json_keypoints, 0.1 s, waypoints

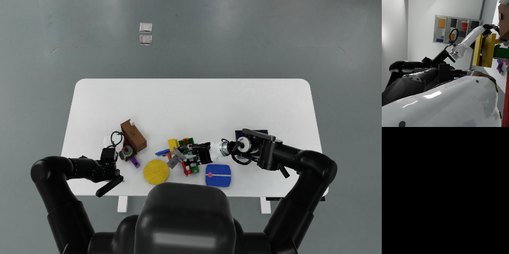R 356 10 224, 16 98 10, 12 8 -99, 15, tips -19 118 200, -20 161 220, -32 110 174, -53 115 167, -72 125 156. L 417 267 55, 1 -25 -97, 99 14 -3, 28, tips 30 112 190, 33 177 200, 39 126 149, 60 131 142, 82 135 135. Camera 15 -40 1221, 40 1 -92, -2 -100 -2
{"right": {"points": [337.2, -107.4, 211.6, 354.2, 9.0, 240.9, 358.5, 11.9, 206.5], "thumb": [-19.3, 118.3, 199.9], "index": [-20.3, 160.8, 219.7], "middle": [-31.6, 109.7, 174.1], "ring": [-52.9, 115.2, 167.1], "little": [-72.0, 125.0, 156.4]}, "left": {"points": [415.3, 296.9, 170.9, 440.6, 270.7, 54.0, 392.8, 263.7, 55.3], "thumb": [29.9, 111.6, 189.9], "index": [32.7, 177.0, 200.2], "middle": [38.7, 126.3, 148.5], "ring": [60.3, 130.7, 141.8], "little": [81.5, 134.5, 135.4]}}

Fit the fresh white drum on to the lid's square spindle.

{"right": {"points": [337.0, -107.0, 211.0, 354.5, 10.0, 233.5, 357.0, 11.7, 213.8], "thumb": [-19.2, 118.0, 200.1], "index": [-20.4, 160.6, 219.6], "middle": [-31.6, 109.7, 174.0]}, "left": {"points": [419.1, 293.2, 171.6, 443.7, 266.4, 55.1, 398.9, 259.9, 55.9], "thumb": [29.9, 111.4, 189.9]}}
